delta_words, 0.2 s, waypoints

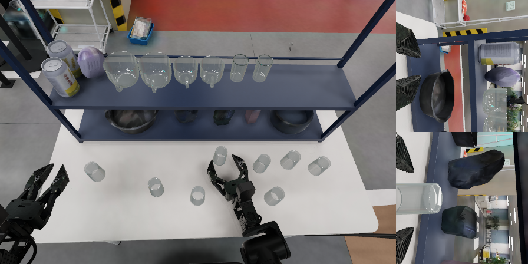R 116 808 356, -28 14 95, 96 1 28, 79. L -382 644 241, 10 26 96, 99 0 -10, 28. Camera 849, 3 87 49, 100 -3 0

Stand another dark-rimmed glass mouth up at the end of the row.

R left 5 down 8 away 10 tipaway 1 ccw 1 close 1 L right 0 tipaway 0 open 1
